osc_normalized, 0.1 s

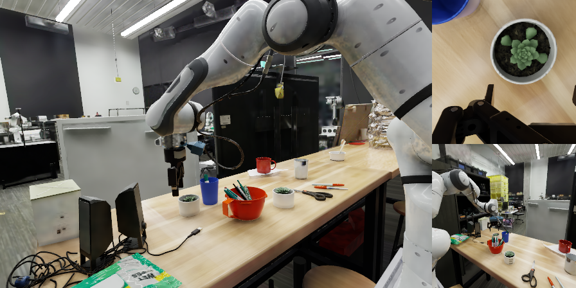R 650 166 85, -1 -1 -100, -74 67 0, 87. Camera -23 545 351, 76 -64 -13, -65 -76 -5

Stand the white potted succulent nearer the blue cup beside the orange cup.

[-0.001, 0.002, -0.015, -0.006, -0.005, 0.011, -0.99]
